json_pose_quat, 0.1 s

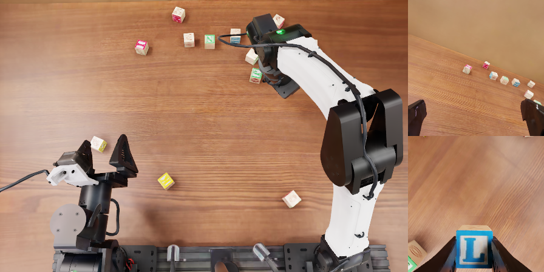R 433 -187 69, 18 -41 -89, -85 -52 7, 30. L 243 244 182, 100 -4 -8, -1 -93 38, 95. Camera 64 30 787, 30 1 -95, -1 -100 -1
{"right": {"position": [0.433, -0.187, 0.069], "rotation": [0.141, 0.854, -0.467, 0.182], "gripper": 0.030}, "left": {"position": [0.243, 0.244, 0.182], "rotation": [0.144, 0.723, 0.126, 0.664], "gripper": 0.095}}

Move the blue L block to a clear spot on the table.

{"right": {"position": [0.407, -0.203, 0.052], "rotation": [0.154, 0.777, -0.577, 0.198], "gripper": 0.000}}
